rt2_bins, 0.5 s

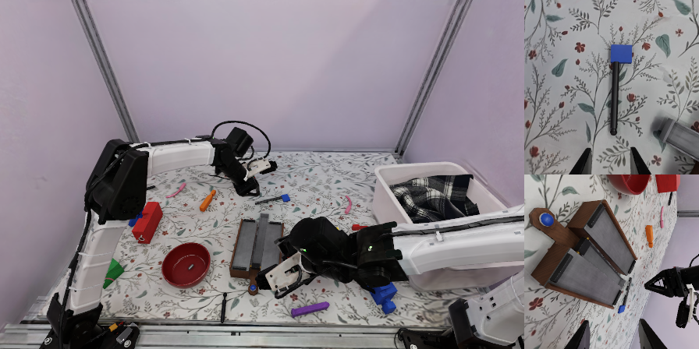R 166 -32 132, 58 51 -64, 47 42 77, 42. L 428 48 77, 25 -44 -86, -93 -36 -8, 33. Camera -172 9 649, 77 2 -64, 2 -100 -1

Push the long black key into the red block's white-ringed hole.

0 128 128 128 128 128 128 138 128 127 128 127 128 128 169
